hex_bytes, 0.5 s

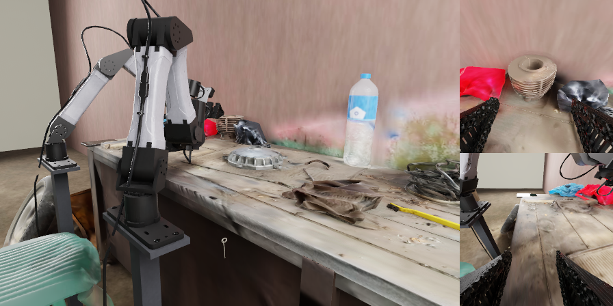R -199 201 988, -58 24 78, 80 -2 60, 58. L -71 150 1398, 54 26 80, 83 -1 -56, 93. Camera 292, 0 23 97, 100 -1 0

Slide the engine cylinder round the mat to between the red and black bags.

80080080080080080064C7FE7F98018087F6806001
